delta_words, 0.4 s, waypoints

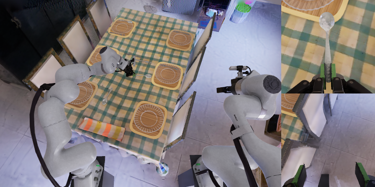R 470 825 504, 0 88 48, 100 -2 4, 88. L -68 1121 844, 56 83 3, 3 2 -100, 11. Camera 1225, -1 86 51, 100 1 0

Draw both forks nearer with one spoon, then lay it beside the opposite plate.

L right 14 up 1 away 55 tipnear 3 ccw 33 tipleft 5 close 11
